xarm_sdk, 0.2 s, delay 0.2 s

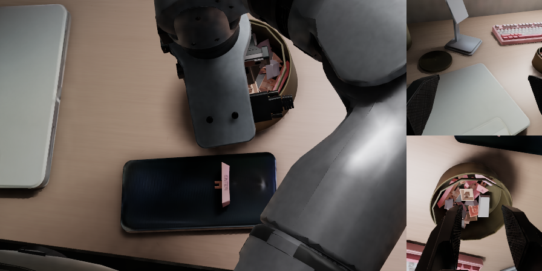R 262 -45 92, 0 8 -100, -30 95 8, 35. L 169 279 190, 90 -36 -26, -36 -93 3, 82. Camera 20 -212 708, 28 27 -92, 17 -96 -23
right.set_servo_cartesian([261.8, -45.2, 92.0, 175.5, 1.3, -162.8])
right.set_gripper_position(366)
left.set_servo_cartesian([168.8, 279.3, 189.6, 172.9, -75.0, -14.4])
left.set_gripper_position(850)

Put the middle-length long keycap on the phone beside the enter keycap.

right.set_servo_cartesian([282.1, -45.0, 106.6, 174.9, 7.0, -161.3])
left.set_servo_cartesian([168.8, 279.2, 189.7, 173.0, -75.0, -14.5])
